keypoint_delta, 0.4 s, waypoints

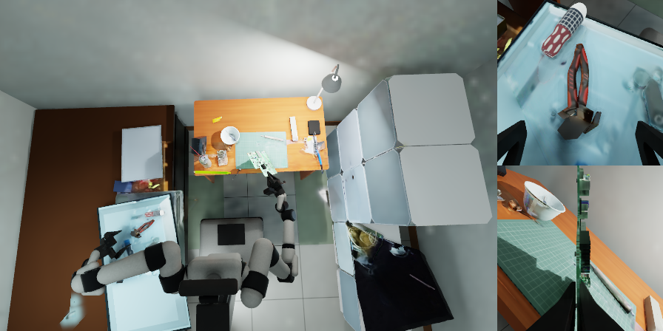R 106 1379 226, -49 2 87, 69 -61 40, 2. L -629 1351 -112, 56 69 46, 63 1 -78, 82. Camera 1465, 0 98 19, 100 0 0

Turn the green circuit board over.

R505480508492489495490504494 L500500500503500496497500503
